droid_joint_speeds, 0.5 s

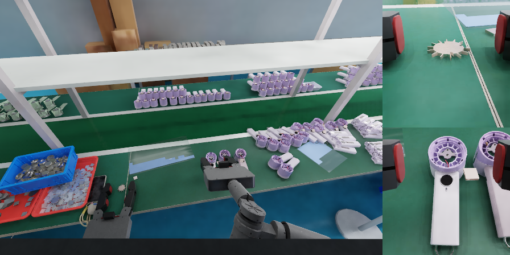R joints 115 -94 18 86 -27 -77 -109, 656 -120 127, 79 7 -60, 8 -100 -1, 106. L joints -72 -83 141 -40 122 79 -155, 565 382 23, 99 10 -11, 10 -99 -5, 106. Torso joints 592. Base. Camera 132 1 847, 74 1 -68, 0 -100 0

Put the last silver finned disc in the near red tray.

[0.00, 0.00, 0.00, 0.00, 0.00, 0.00, 0.00, 0.00, -0.03, -0.03, -0.01, 0.10, 0.02, 0.03, -0.06, 0.00, 0.000, 0.000, 0.000, 0.000]
